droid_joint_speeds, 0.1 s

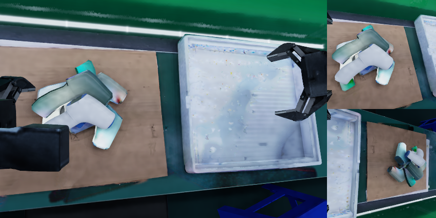R joints 13 -53 -4 -142 0 43 82, 294 -208 210, 0 59 -81, 100 0 0, 107. L joints 65 60 34 -155 -8 27 -52, 243 234 178, 29 -45 -85, -94 2 -33, 90. Camera 154 201 697, 18 -35 -92, -7 -94 34

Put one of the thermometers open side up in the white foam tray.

[0.00, 0.00, 0.00, 0.00, 0.00, 0.00, 0.00, 0.00, 0.02, 0.61, -0.58, -0.19, -0.64, 0.30, 0.51, 0.25]
